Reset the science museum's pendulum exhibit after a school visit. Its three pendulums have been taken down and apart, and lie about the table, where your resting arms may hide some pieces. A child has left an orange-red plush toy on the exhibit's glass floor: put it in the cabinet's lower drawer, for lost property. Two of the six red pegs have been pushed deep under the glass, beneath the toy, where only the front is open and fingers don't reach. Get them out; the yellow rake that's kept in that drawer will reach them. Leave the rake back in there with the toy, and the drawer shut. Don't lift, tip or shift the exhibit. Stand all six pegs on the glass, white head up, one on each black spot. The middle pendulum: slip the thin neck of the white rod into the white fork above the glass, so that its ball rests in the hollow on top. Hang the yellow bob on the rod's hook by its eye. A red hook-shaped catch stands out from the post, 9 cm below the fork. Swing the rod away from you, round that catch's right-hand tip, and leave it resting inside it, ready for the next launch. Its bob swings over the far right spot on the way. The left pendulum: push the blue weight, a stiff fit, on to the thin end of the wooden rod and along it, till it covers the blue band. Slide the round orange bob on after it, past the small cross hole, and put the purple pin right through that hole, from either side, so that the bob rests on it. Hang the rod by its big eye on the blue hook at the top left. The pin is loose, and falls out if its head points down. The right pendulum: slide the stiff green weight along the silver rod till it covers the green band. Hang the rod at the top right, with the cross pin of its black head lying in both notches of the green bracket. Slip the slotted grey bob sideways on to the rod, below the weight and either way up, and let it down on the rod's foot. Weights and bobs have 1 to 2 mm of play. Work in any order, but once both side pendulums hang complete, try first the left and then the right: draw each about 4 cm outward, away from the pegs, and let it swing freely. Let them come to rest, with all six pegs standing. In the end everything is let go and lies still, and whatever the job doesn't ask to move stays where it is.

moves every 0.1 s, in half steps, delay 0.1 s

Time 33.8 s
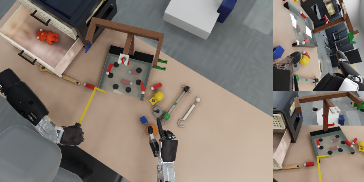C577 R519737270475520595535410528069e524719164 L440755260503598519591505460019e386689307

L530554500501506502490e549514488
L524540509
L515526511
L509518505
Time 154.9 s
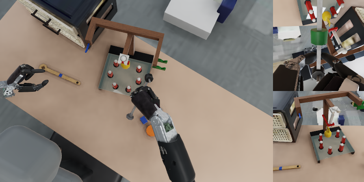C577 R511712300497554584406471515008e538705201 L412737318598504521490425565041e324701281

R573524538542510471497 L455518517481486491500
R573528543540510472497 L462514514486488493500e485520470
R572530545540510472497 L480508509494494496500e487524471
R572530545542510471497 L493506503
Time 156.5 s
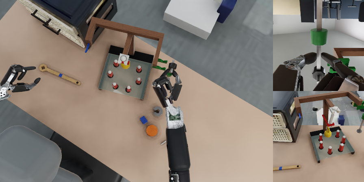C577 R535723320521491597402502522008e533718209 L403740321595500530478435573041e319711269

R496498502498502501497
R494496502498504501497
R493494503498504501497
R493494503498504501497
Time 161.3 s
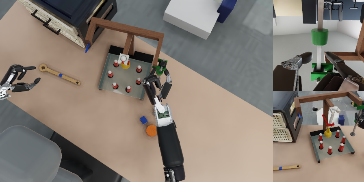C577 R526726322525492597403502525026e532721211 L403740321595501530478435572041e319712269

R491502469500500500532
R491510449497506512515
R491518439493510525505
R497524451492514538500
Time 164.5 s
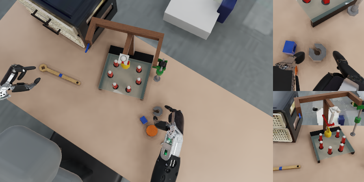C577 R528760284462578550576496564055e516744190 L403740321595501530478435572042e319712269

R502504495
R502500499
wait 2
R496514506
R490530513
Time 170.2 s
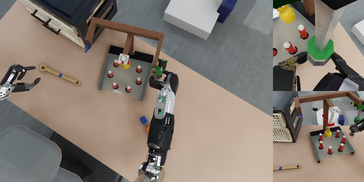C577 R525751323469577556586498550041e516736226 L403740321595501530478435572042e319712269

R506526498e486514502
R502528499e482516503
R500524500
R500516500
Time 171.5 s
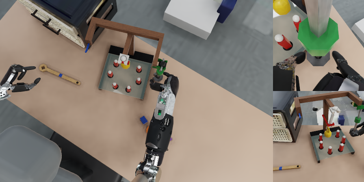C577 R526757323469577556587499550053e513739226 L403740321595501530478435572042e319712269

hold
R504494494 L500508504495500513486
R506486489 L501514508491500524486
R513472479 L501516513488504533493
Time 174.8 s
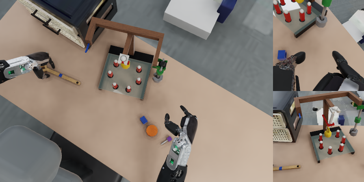C577 R539737282479569569589483543053e518741187 L406772334516599494541499591033e339707294

L498500501500500500470
L498500501500500500470
L498500501500500500493
L498500501500500500493
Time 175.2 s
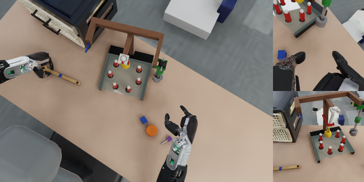C577 R539737282479569569589483543053e518741187 L406772334516599493541499591012e339707294

L500500500500500500493
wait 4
R490508498496490491487 L500490500
R481514495493480483487 L500480500
R475520491490470476494 L504462498
R470524491488466472500 L506452498498500496493
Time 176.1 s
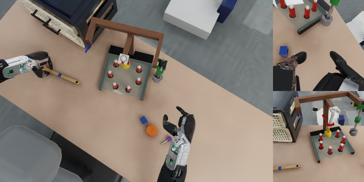C577 R536739282477573565582478553045e520739185 L406769334515599493541500591012e338705294

R468524492487462471500 L514440487495500489493
R467524490487460469500e535450485 L521434478493500483493
R470524491487462469500e537444489 L524430470491500478493
R470524491487460469500 L525428467490500476493
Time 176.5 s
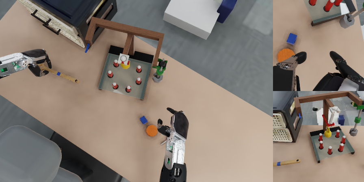C577 R529744280478583551557469576045e525731183 L409757330525596489541500591012e335701292

R471522493488460468500 L525428467490498476493
R469522494488460468500 L527428467490498476493
R469520494487460471500e525454513 L526432469491500478493
R469520494487460471500e525452518 L525434472491500480493
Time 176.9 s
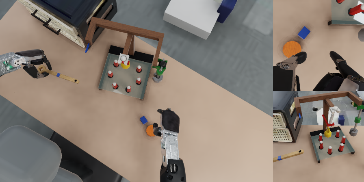C577 R522750278485592537524467591045e530723184 L415742324541589482540501592012e331698290

R471520493488460468500 L520444476493500483493
R469520494488460468500 L516454480494500485493
R467520494488460468500 L511468485495500489493
R467520494488460468500e513474531 L508476488497500493493
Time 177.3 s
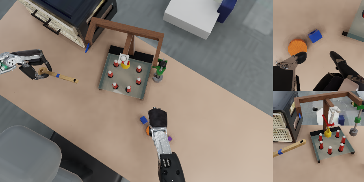C577 R516754276498597525489475596045e534716188 L418731319552583477539501592012e330697289

R466522493487460471500e512472534 L507480491498500494493
R469520494487460471500 L508482492499500494493
R472518495492468475500 L504490494
R473514498494474481500 L501496497
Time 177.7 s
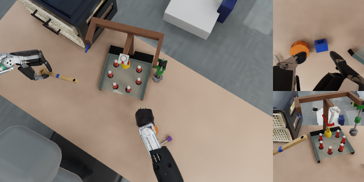C577 R510759274514598517459490590045e536713194 L420728317555580476539501592012e329697288

R478512499494478485500e505484526
R480510500494480487500e507478527
R494504501498490490500
hold
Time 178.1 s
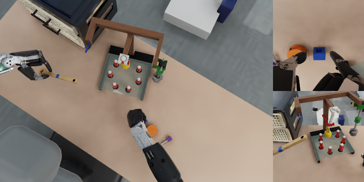C577 R505762273521596515445499584045e537711199 L420728317555580476539500592012e329697288

hold
hold
R501512502
R502526504
R503536503
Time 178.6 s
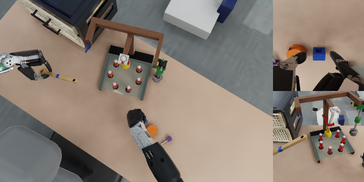C577 R505764273523596516444500583045e537711200 L420728317555580476539500592012e329697288

R503538503e500500511
R509528507e501494513
R518512512
R522506515
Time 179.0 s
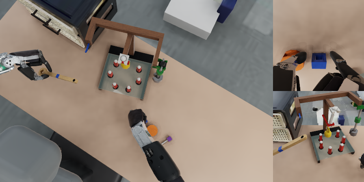C577 R507770274523596516444500583045e536712201 L420728317555580476539500592012e329697288

R520504516
R516502513
R511502511
R505500507e503490507
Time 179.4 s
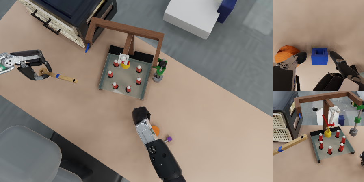C577 R511771277523596515444500583045e536712202 L420728317555580476539500592012e329697288

R502498504e502490506
hold
hold
hold
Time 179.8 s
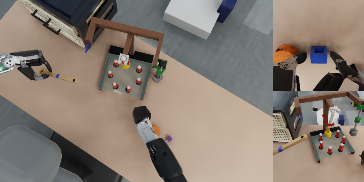C577 R511771277523596516444500583045e536711203 L420728317555580476539500592012e329697288

R503500501501500502460
R500500500501500502460
R500500500500500500476
R500500500500500500476
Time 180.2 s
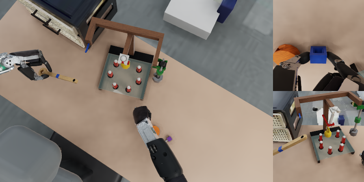C577 R511771277522596516444499583029e536711203 L420728317555580476539500592012e329697288

R500500500500500500476
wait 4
R500484500
R500468500
R488448507499500513490
R475438513497502529490
R467440519498506542490
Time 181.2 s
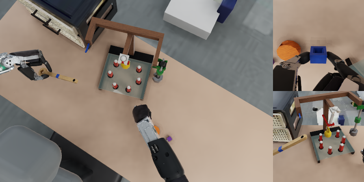C577 R509763278515598514445496583029e537709202 L420728317555580476539500592012e329697288

R460448519497506549490
R463456520496506552490e500496511
R463458520496506552490e499496513
R468460518495506550490
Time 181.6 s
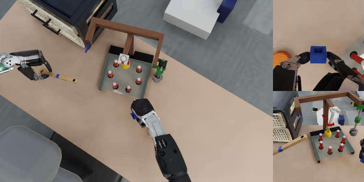C577 R501752282479597511454480586029e537709204 L420728317555580476539500592012e329697288

R467462519496506552490
R468466518496508552490
R470466515494508553490
R470466515494506553490
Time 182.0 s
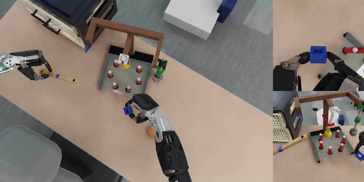C577 R494744285444582510468467589028e536712205 L420728317555580476539500592012e329697288

R470468515496506552490
R471470514496508552490
R471470514494508553490
R471470514495506554490
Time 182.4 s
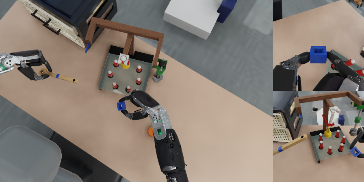C577 R487736288417555511487462592028e534718207 L420728317555580476539500592012e329697288

R469470513497506554490e486530508
R469470513494506553490e483532507
R471470513494506553490
R470468515494508553490
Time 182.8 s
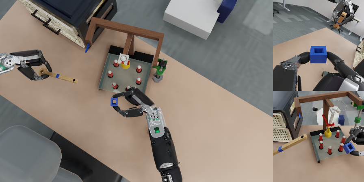C577 R481729291403518514506464593028e530725209 L420728317555580476539500592012e329697288

R467468514494506553490
R465466515497506554490
R465464515495506554490
R464462513494506553490
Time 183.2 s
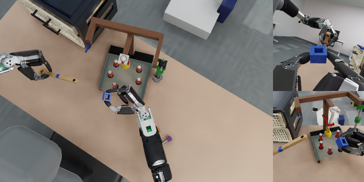C577 R474722295404480519524473593028e523735210 L420728317555580476539500592012e329697288

R462462514494506553490
R460458517495506554490
R458456518497506554490
R457458516497504549490
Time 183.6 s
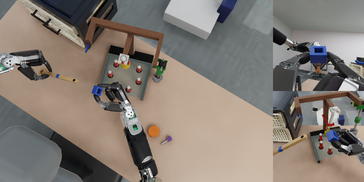C577 R466713298420446525536489593028e513744214 L420728317555580476539500592012e329697288

R455462517496504545490e428540524
R459484515497502528490e440528522
R462502514498502512490
R475510513
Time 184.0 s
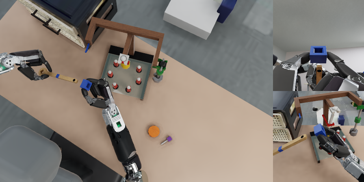C577 R458708302437428528540501592028e501751218 L420728317555580476539500592012e329697288

R482508508
R491504504
R496500500
hold
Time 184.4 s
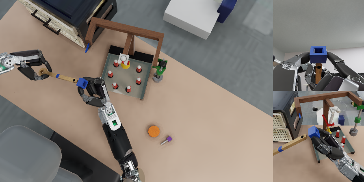C577 R455709303438427529540502591028e499752220 L420728317555580476539500592012e329697288

hold
R497500503502496499490
R493500505503492501490
R492500508503492501490
R496500506
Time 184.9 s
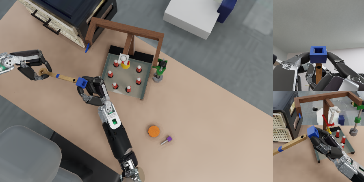C577 R454709304437427526537501593028e498751221 L420728317555580476539500592012e329697288

R495502504
R493504503
R493504503
R493504503
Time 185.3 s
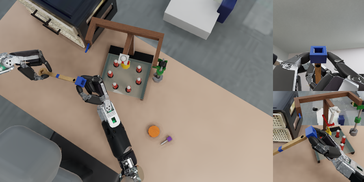C577 R453709305437427525536501593028e498751222 L420728317555580476539500592012e329697288

R492502501
R490502502
R491504504
R491506504
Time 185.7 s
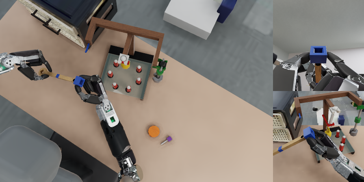C577 R452710305437426525536500593028e497751223 L420728317555580476539500592012e329697288

R492504501
R496502500
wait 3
R483508507
R470514511
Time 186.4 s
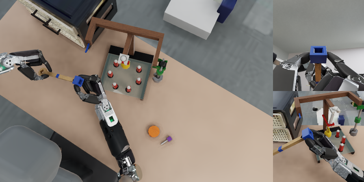C577 R450711306437426525536500593028e496751224 L420728317555580476539500592012e329697288

R462518514
R459522515
R450526515 L505498496
R449526513 L506496493
